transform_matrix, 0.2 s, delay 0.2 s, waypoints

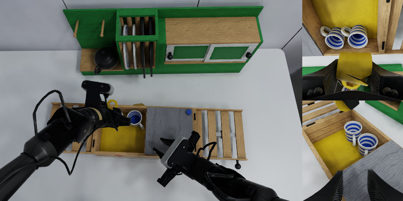R 243 -32 131, 54 64 -55, 76 -65 0, 28. L 347 108 137, 38 -22 -90, 27 95 -12, 44. Camera 137 -3 799, 35 -1 -94, -5 -100 0
right matrix: 0.358 0.763 0.539 0.243 0.420 -0.646 0.637 -0.032 0.834 -0.002 -0.552 0.131; gripper: 0.028
left matrix: -0.886 0.270 0.377 0.347 0.196 0.955 -0.224 0.108 -0.421 -0.125 -0.898 0.137; gripper: 0.044

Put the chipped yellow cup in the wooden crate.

right matrix: 0.355 0.765 0.538 0.243 0.422 -0.644 0.637 -0.032 0.834 0.001 -0.552 0.131
left matrix: -0.990 0.097 -0.103 0.274 0.097 0.995 0.007 0.104 0.103 -0.003 -0.995 0.093; gripper: 0.034
